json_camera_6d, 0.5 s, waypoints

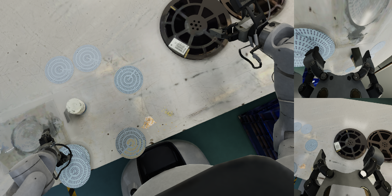R 243 -248 633, -49 -56 67, 80 -60 9, 121. L -351 177 787, -17 -14 98, -49 -85 -21, 121. Camera 859, 0 -16 -99
{"right": {"position": [0.243, -0.248, 0.633], "rotation": [-0.347, -0.575, -0.741, 0.798, -0.596, 0.089], "gripper": 0.121}, "left": {"position": [-0.351, 0.177, 0.787], "rotation": [-0.855, 0.514, -0.076, -0.491, -0.847, -0.205], "gripper": 0.121}}

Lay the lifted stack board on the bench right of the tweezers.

{"right": {"position": [0.223, -0.224, 0.651], "rotation": [-0.228, -0.704, -0.672, 0.782, -0.543, 0.305], "gripper": 0.102}, "left": {"position": [-0.318, 0.214, 0.764], "rotation": [-0.963, 0.267, -0.025, -0.221, -0.842, -0.492], "gripper": 0.069}}
